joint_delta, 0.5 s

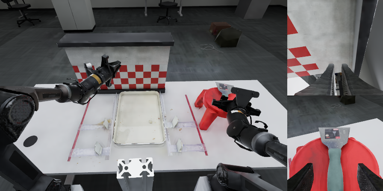R joints -10 59 -11 27 -28 -22, 273 -395 206, 85 -38 -36, -41 -91 1, 54. L joints -15 96 -51 27 -47 -108, 450 88 289, 82 -57 1, -8 -10 99, 9. Camera -121 -4 637, 72 -4 -70, -5 -100 -1

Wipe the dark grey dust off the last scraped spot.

done
